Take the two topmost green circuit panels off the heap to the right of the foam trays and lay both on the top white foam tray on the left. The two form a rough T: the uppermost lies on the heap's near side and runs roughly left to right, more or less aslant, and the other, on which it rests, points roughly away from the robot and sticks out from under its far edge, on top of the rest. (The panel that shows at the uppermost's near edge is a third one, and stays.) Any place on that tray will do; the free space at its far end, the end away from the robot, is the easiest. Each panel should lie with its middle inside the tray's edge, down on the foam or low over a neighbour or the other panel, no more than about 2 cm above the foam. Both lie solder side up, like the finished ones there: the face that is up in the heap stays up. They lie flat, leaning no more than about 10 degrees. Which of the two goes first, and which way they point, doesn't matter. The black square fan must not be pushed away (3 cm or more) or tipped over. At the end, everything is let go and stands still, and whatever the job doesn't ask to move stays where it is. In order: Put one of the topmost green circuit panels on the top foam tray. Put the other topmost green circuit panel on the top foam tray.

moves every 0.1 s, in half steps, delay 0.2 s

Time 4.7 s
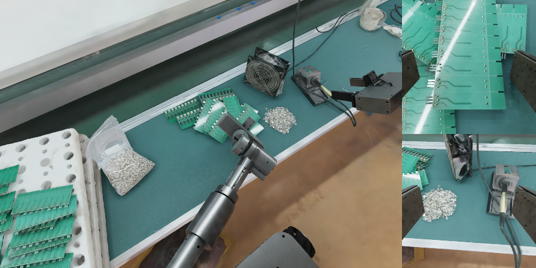C560 R606652379454562563581501558078e692628259 L532695368515577563575533442077e482627239

L502500501500500500490e491494506
L503500500500500500490
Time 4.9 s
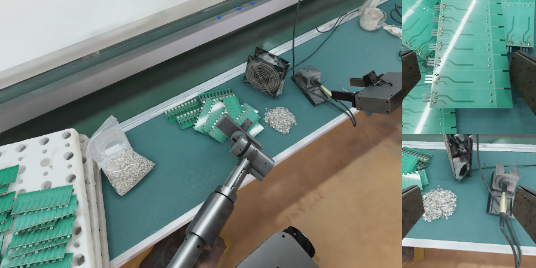C560 R606652379454562563581501558078e692628259 L532695368514577562575533442074e482626239

L498500499500500500490
L500500500500500500490
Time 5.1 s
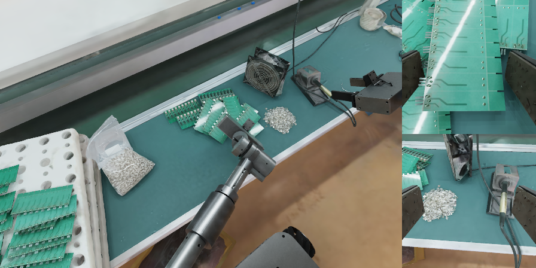C560 R606652379454562563581501558078e692628259 L533696368515577562575532442066e482626239

L500500500500500500490
L500500500500500500492
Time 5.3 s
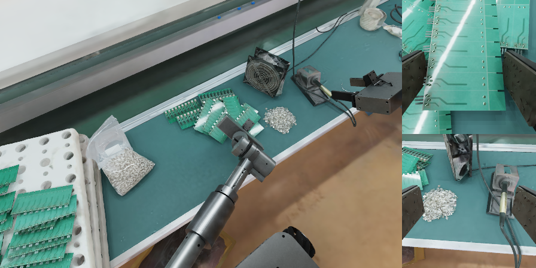C560 R606652379454562563581501558078e692628259 L533695368515577562575532442060e482626239

L500500500500500500495
L500500500500500500495
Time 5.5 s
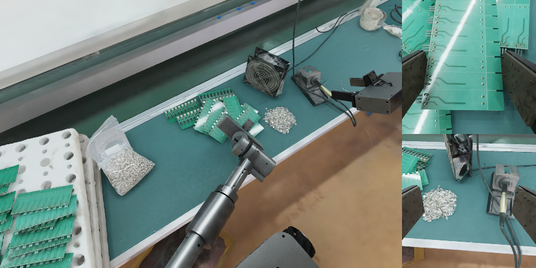C560 R606652379454562563581501558078e692628259 L533695368515577562575532442059e482626239

L500488500500500500505
L500478500
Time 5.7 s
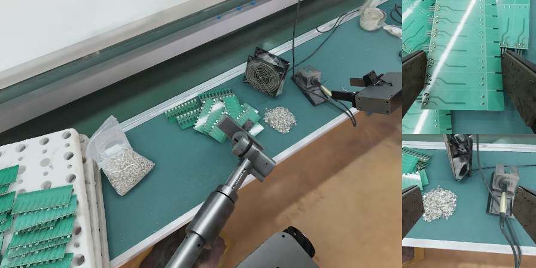C560 R606652379454562563581501558078e692628259 L533695368515577562575532442059e481626239

L500464500
L500452500
